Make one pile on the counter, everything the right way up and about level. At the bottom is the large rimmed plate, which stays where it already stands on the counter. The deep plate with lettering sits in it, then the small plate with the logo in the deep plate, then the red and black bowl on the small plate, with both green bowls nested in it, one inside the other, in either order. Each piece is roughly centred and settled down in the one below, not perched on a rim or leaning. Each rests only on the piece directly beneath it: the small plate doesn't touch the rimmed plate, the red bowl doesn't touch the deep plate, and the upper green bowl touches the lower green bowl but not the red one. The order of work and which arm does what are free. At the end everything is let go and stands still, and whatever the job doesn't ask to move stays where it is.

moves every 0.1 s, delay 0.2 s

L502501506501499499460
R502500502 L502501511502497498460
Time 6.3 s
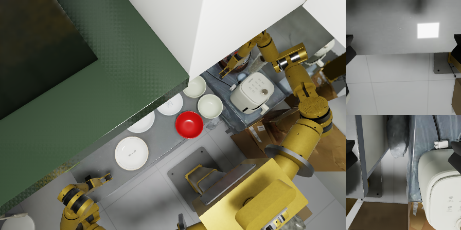C577 R583784381496600501580503560091e635734372 L408786227499600498584501554092e392738186

R502500502 L507502525505495495460e494491496
R502499502 L511503537507493493475e494491496
R501499501 L509504542507491493492
L513505546508492492500
L516505549509492491500
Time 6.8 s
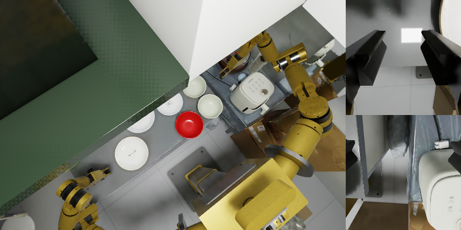C577 R583784381496600501580503560091e635734372 L414787243510599510578486561036e393738186

L516505549509491491500
L516506548509491491500
L516506548509492491500
L516507548508492491500
L516507548508491491500
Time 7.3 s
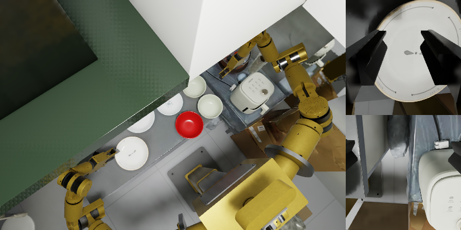C577 R583784381496600501580503560091e635734372 L424789271524592530563462567036e398744191

L514507544508492492500
L513507540508493492500
L509505527505495494500
L504505514502497497500
L499503506
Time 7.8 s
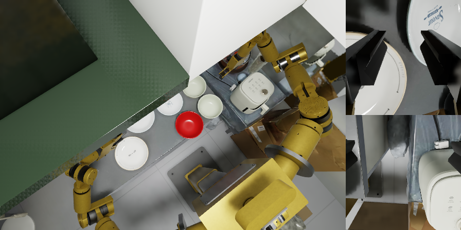C577 R583784381496600501580503560091e635734372 L433791294532582547547443567036e404750194

L497503499
L496502498
L495502498
L495502498
L495502498
L497501499
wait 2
L501506502500500500487
L502511505500500500487
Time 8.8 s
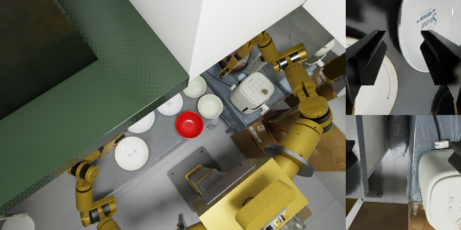C577 R583784381496600501580503560091e635734372 L433791296533581548545442568036e406752195

L505520508499500500492
L508526511
L509523509
L508518507
L506514506
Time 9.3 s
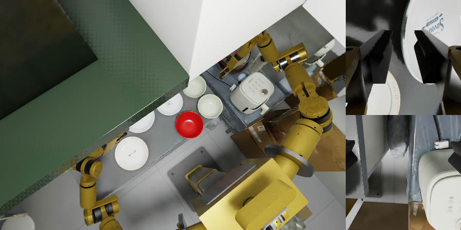C577 R583784381496600501580503560091e635734372 L435800301532581548545442568023e409754195

L505511505
L503506503500500500476
L502502500500500500476
L501500500500500500488
hold
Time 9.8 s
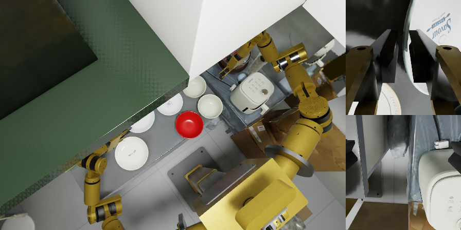C577 R583784381496600501580503560091e635734372 L437804303532581549545442567004e411756196

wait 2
L503495498
L507489496
L513479493
L517470491
L514474494
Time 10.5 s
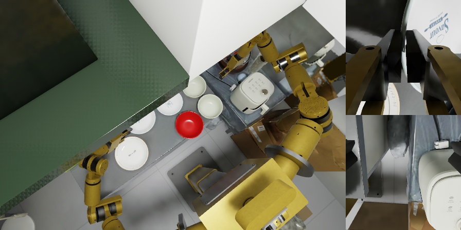C577 R583784381496600501580503560091e635734372 L440801300532582547545443569004e411756197

L509482496
L505491499
L501496501
hold
hold
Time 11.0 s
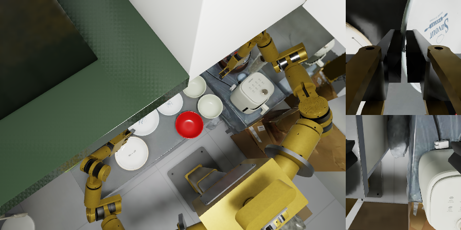C577 R583784381496600501580503560091e635734372 L444794298532582547545443569004e410755197

L502499494
L504498486500501500496
L502498468499504500496
L499496453499505501496
L485496444499505502496
L475497439499507501496
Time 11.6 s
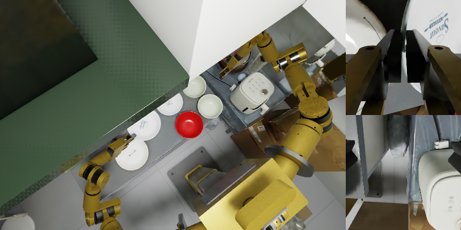C577 R583784381496600501580503560091e635734372 L446792285534582545549443566004e407755189

L464498441499506501496
L458498445498505502496
L462504456498504502496
L469509467499502501496
L482517480
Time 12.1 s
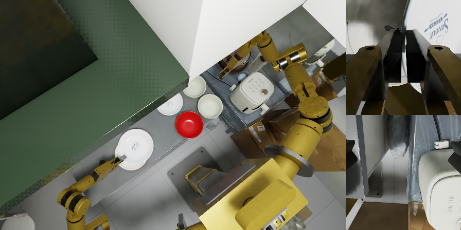C577 R583784381496600501580503560091e635734372 L429791257537584540558446560004e400753168

L492523491
L500519496
L502514498
L501507500
L500502499
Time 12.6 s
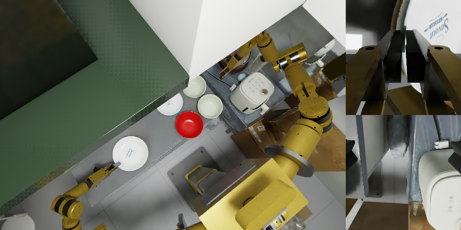C577 R583784381496600501580503560091e635734372 L425799252537584539559446561004e400753159

L500497500500501500518
L501494501500501500518
L500496502500500500514
hold
hold
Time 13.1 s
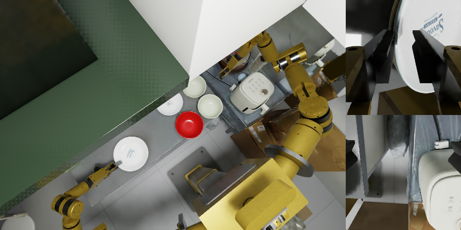C577 R583784381496600501580503560091e635734372 L425798252538584539559446560020e400753159

hold
L498493497
L495486494
L494481496
L494477498
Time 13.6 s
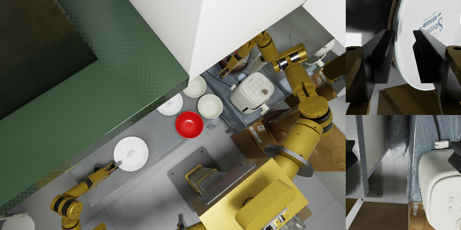C577 R583784381496600501580503560091e635734372 L425796251538584538559446560020e399752161

L506483513501500500515
L517491526501499500515
L530494538501499500510
L538495548502498500500
L542496552503498499500
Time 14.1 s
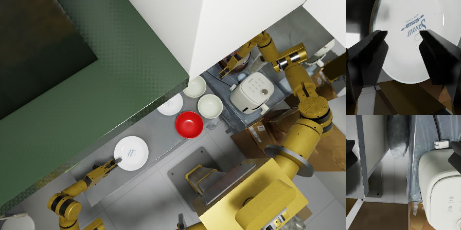C577 R583784381496600501580503560091e635734372 L430789259537584539557446562034e399751170

L544498551502498498500
L545500551502498498500
L544501552502498499500
L544503550502497499500
L545503550502498499500
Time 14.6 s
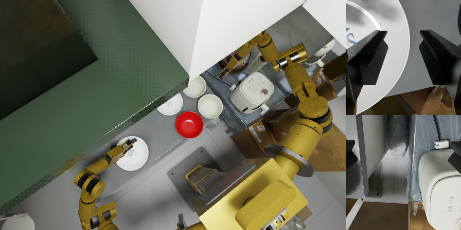C577 R583784381496600501580503560091e635734372 L451789286536582544552443564034e409754193

L545505549501498499500
L545506551501498499500
L542506546501498499500
L538505542501498499500
L527504529
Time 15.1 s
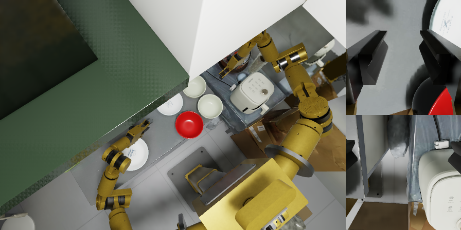C577 R583784381496600501580503560091e635734372 L472792313534580549546441566034e423754212

L518501518501500499500
L508501508
L502501501
hold
hold
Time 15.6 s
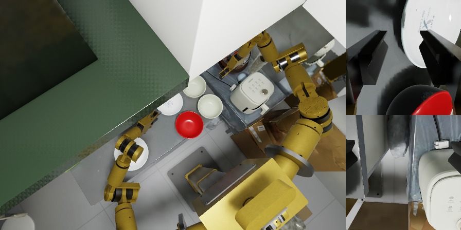C577 R583784381496600501580503560091e635734372 L480793322535579550545439565034e431753219

L503508505
L507517510
L510523511
L510524512
L509521511499500500492
L508516508499500500492
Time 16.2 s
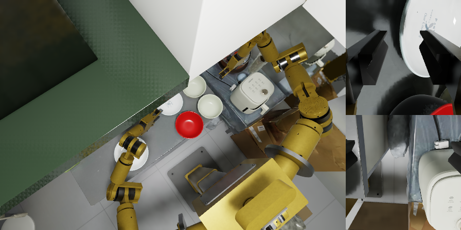C577 R583784381496600501580503560091e635734372 L483801327535579550545439565034e433754220

L504508504500500500467
L501502501500500500472
L500501499500500500486
hold
hold
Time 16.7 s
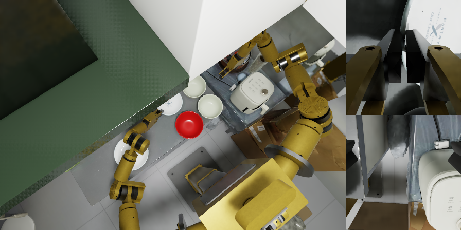C577 R583784381496600501580503560091e635734372 L485805329534580550545439566004e436754221

hold
L500495500
L500490500
L500480501
L500472501
L500476502
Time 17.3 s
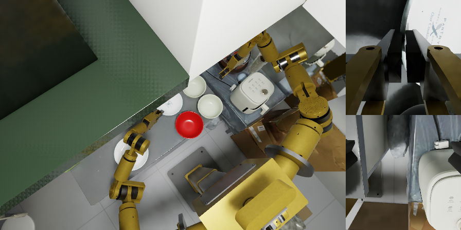C577 R583784381496600501580503560091e635734372 L485802328534580549545440566004e436753222

L500483502
L500492501
L500497501
hold
hold
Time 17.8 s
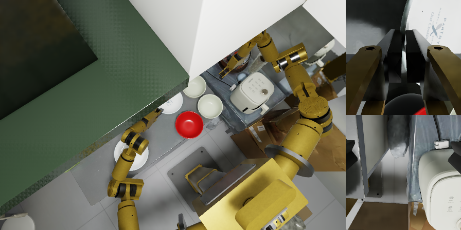C577 R583784381496600501580503560091e635734372 L485795329534580549545440566004e434750224

L496498494
L491498488
L479498473499501500496
L470498460499502501496
L461497452499502501496
L457496446499502501496
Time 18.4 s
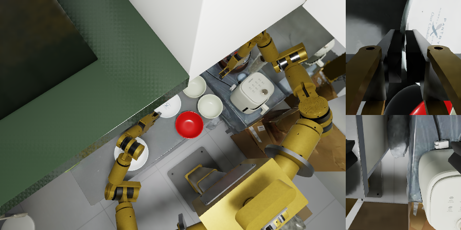C577 R583784381496600501580503560091e635734372 L478793318535580548547440565004e428753217

L455497445500502501496
L455497445500502501496
L455498444499501501496
L455498444498501501496
L455499444498501501496
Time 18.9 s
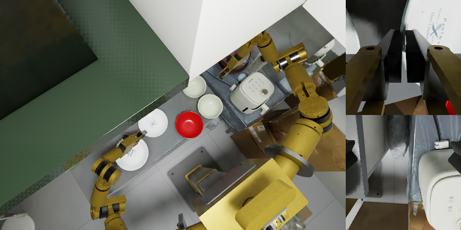C577 R583784381496600501580503560091e635734372 L457790289537581546551441563004e412756195

L455499444499502501496
L456500444
L456501445498500501496
L467511457498501501496
L476519470
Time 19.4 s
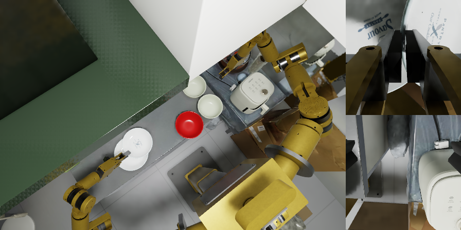C577 R583784381496600501580503560091e635734372 L435789260539582542554443561004e402754170

L488524482
L496525491e511510488
L500519496e510509495
L502514499
L501507499
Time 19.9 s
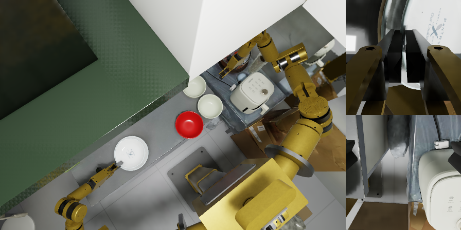C577 R583784381496600501580503560091e635734372 L428799252538583542555444562004e402755157

L501502498
L501499500500501501514
L502497502500501501511
L502497502500500500509
hold
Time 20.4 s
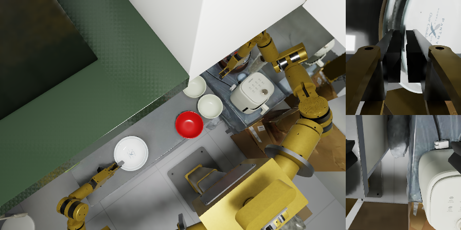C577 R583784381496600501580503560091e635734372 L429799254538582543555443561012e404756156

hold
hold
L497493496
L494485493499501499500
L499481497499501500523
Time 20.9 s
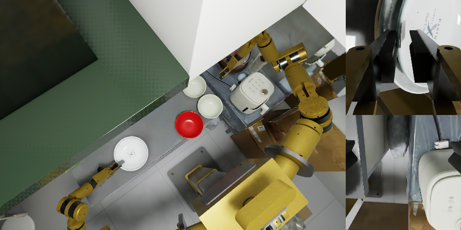C577 R583784381496600501580503560091e635734372 L429799252538582542555443561013e403755159

L507479503498500501523
L529484515496502502514
L547488526495503503500
L558488531494504505500
L561487534493504506500
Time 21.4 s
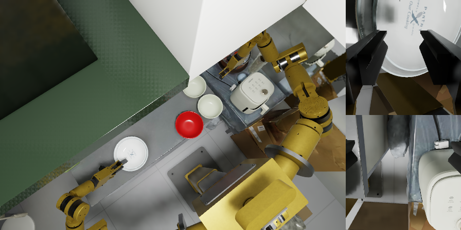C577 R583784381496600501580503560091e635734372 L440791255538586534556450566035e401751174

L563485536494504506500
L564486536495504507500
L567487535496504507500
L567486534496503507500
L567486532497502507500e561475562
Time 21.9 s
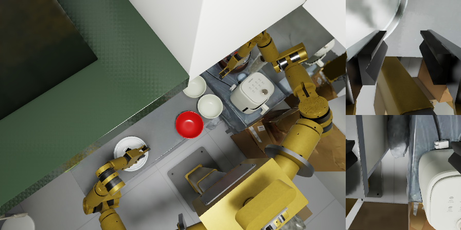C577 R583784381496600501580503560091e635734372 L471786272527594520563466570035e416744214

L565487532498502507500e563472551
L565488530499503505500
L560489528499502504500
L542492519499501503500
L526494512
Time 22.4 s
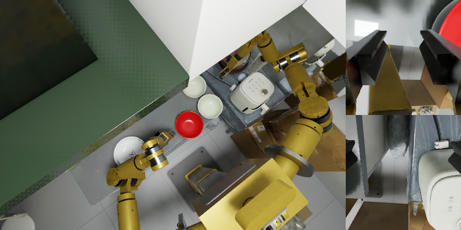C577 R583784381496600501580503560091e635734372 L503782288517597515568478570035e441730239

L512497506e504485506
L504499501e496490503
L498499501
hold
hold
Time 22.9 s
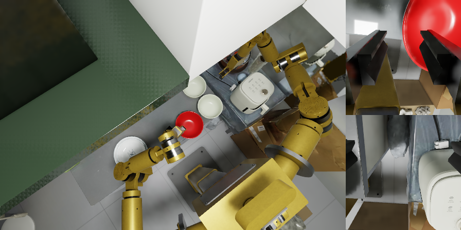C577 R583784381496600501580503560091e635734372 L510780290516598515569479570035e450724244

hold
R496500500501498502460 L500506501
R492501500502496504460 L502512502
R484501501505492509460 L503523503
R477501501507489513476e529500501 L504531504e496507496
R474503501508487514492e537501500 L504527502e495503497
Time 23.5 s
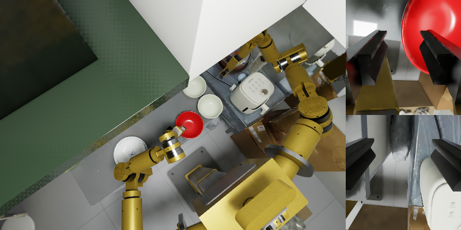C577 R578784382488599504575506566044e639735372 L511785292516598516569478569035e449725243

R475503501509486514500 L499520502
R472503500509486516500 L501516501500500501492
R472504500509485516500 L502514501500500501492
R474507501509486515500 L501508500499500500467
R474508498508486515500 L500502499499500500472e494493502
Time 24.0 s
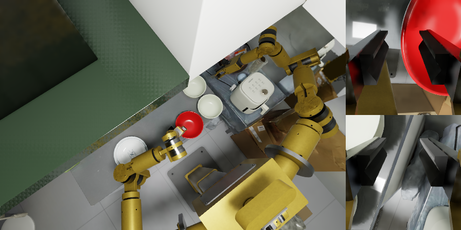C577 R560783382454588513551514585036e656739368 L512795293515598515568479570028e448728242

R478508498507487513500 L500500500500500500485e493491502
R480509498506488512500 L497499502
R486507498503492509500
R494507498501496504500
R497503499 L501495500
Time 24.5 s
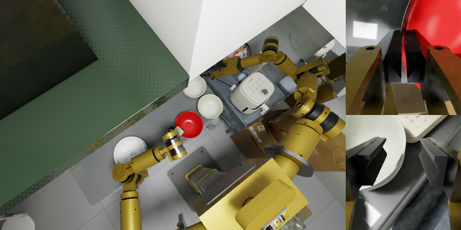C577 R547784383431572511526511596036e669747360 L512796293515598515569479570004e447726243

L500490500e495486504
L500480501e494479506
L498472502
L500477502
L501485502
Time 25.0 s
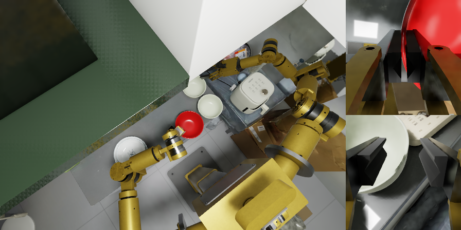C577 R546784382430570510524510596036e670749358 L512789293515598514569480570004e446721244

L500492501
L500497501e496494501
hold
hold
hold
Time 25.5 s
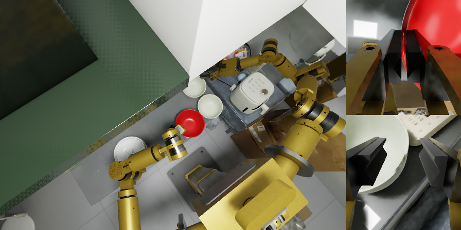C577 R546784382430570510524510596036e670750358 L513785293515598514569479570004e446717245

hold
R495508502 L493500496
R490517504 L486499493
R485520503 L469498486
R483521503 L456496479
R484516502499500501490 L444495474
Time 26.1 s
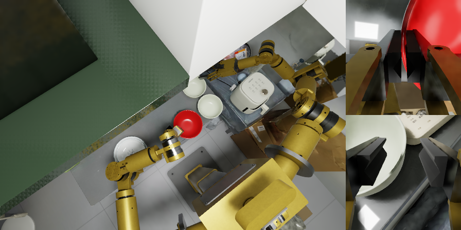C577 R543791384430571511525510596036e668752356 L506784290515598515569479569004e439718242

R486512501499500501490 L438495472501499499496
R492506500500500500467 L436495472
R498500499500500500473 L434495470
R500499500500500500486 L435496470
R500500500500500500494 L435496471
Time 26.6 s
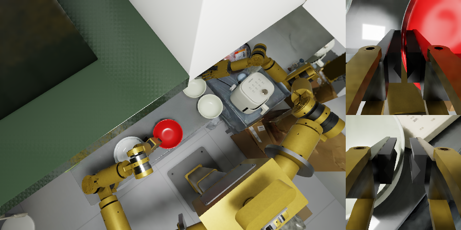C577 R537796385429570510524510596005e663756354 L475781275516598515569478569004e414723227

R500499500500500500494 L434497471
R500500501500500500494 L435498470e467511447
R500495500 L437500470500498499496e473512447
R500490500 L442502470
R499480501 L456512477
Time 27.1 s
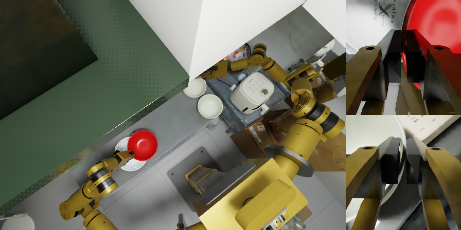C577 R537796384430570510524511596005e662755355 L442779260516597516570477568004e395726204

R499472501 L469522485
R499476502 L485525490
R499483502 L495523494
R499492501 L499519496
R499497501 L500514497e505513494
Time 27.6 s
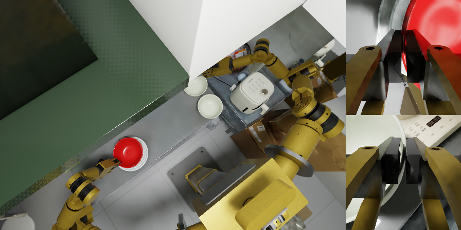C577 R537786384430570510524511597005e661752359 L428788254516597517568477570004e389731187

L501507498e504510497
Re503497502 L503503499
Re503496502 L501501500501500500522
L501500500501500500522
L500500499500500500517
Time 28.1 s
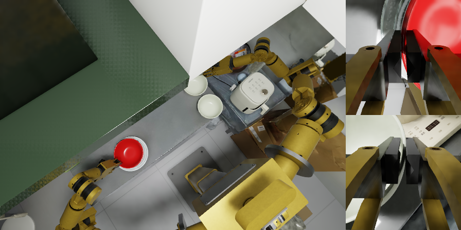C577 R537785385430570510524510597005e661751360 L428792253516597517568477570007e390734185

hold
hold
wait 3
R495498495 L499493499
R489497489 L498485498
R475493476500497501495 L492476496
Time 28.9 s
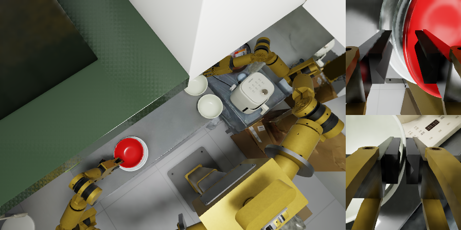C577 R537785384430570510525510596005e658751360 L428791252517597516568477569024e390733184

R464489465500495501495 L487470493
R454486455500495501495 L472480485500500500512
R448482450500495501495 L459492479501500500512
R445481446500494502495 L450498472500498500508
R445481446500494502495 L447499469e495497461
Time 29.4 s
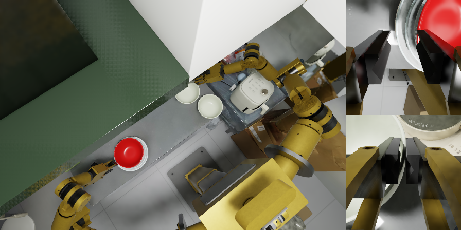C577 R519782366430571506519510598005e640753358 L417781246517597517569476568034e387728180

R446481446500494501495 L450499470e497496466
R447482445499493501495e443491483 L455500472
R447481445499493502495e446488481 L467500480
R448482446500494501495 L480500487
R449484446500495501495 L491500494
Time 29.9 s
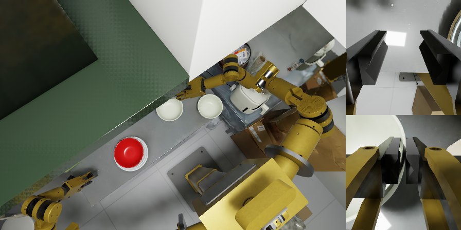C577 R492774340429571499509510599005e609751349 L394781233517597516568477569035e384726164

R449482444499494501495 L497500498
R449484444499494501495
R449485445500494501495
R450489444499494500495
R450490443499494500495
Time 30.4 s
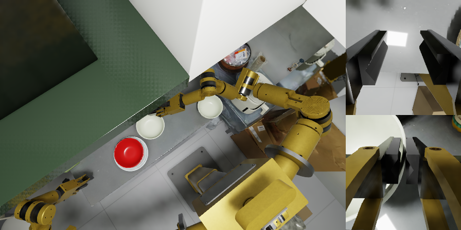C577 R465767314429570493501510599005e584742333 L391781231517597516568477570035e384725161

R452493444500494500495
R453495443499494500495
R463505455499496500495e479471474
R475516466500497499495e488479482
R487525485
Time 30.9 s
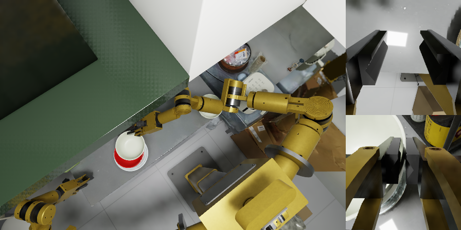C577 R440766287430570485491512599005e569730316 L391781231517597516568477570035e384725161

R495531491
R499528496
R502526498e505509504
R501520499e504505506
R501514502
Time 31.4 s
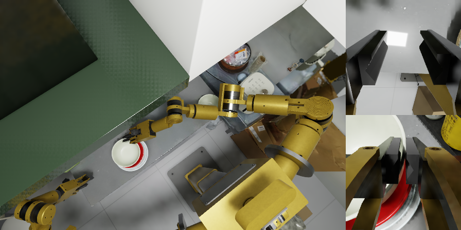C577 R436779283430570485490511599005e567728312 L391781231517597516568477570035e384725161

R501507501
R500502500
R500500499500500500514
R500499499500499500513
R500500500500499500511
